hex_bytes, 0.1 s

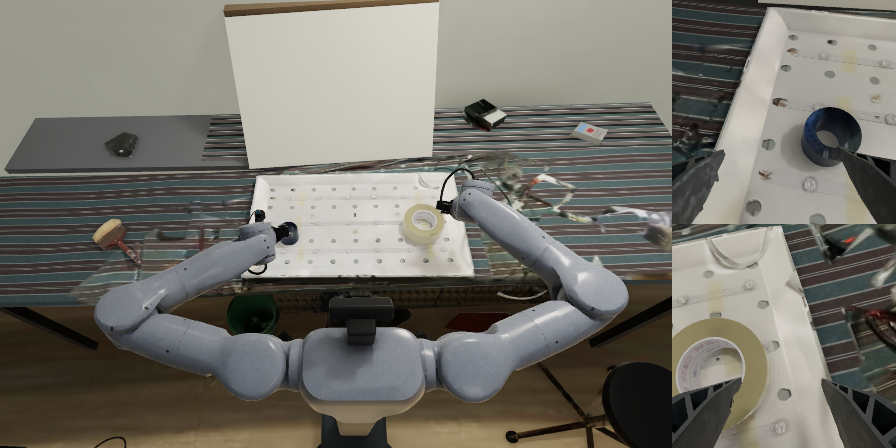R 344 980 655, 12 88 45, 96 0 -26, 53. L -239 1002 606, -13 79 60, 98 1 20, 77. Camera 1131, -2 84 54, 100 3 0

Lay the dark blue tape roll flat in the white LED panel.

8008008008008008005358097CF7D77FE7F9809002
